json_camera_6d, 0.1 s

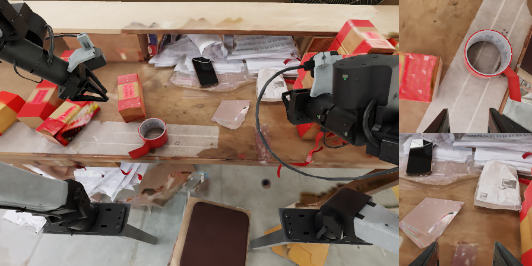R 225 -89 449, -11 -44 89, 99 -14 6, 41. L -258 -104 498, 54 31 78, 39 73 -56, 30. Camera 553, -1 -56 -83
{"right": {"position": [0.225, -0.089, 0.449], "rotation": [-0.100, -0.886, -0.453, 0.988, -0.141, 0.057], "gripper": 0.041}, "left": {"position": [-0.258, -0.104, 0.498], "rotation": [0.743, -0.611, -0.272, 0.393, 0.728, -0.562], "gripper": 0.030}}

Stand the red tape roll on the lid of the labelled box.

{"right": {"position": [0.210, -0.085, 0.459], "rotation": [-0.055, -0.910, -0.412, 0.998, -0.063, 0.008], "gripper": 0.040}, "left": {"position": [-0.286, -0.114, 0.484], "rotation": [0.708, -0.670, -0.221, 0.501, 0.698, -0.512], "gripper": 0.030}}
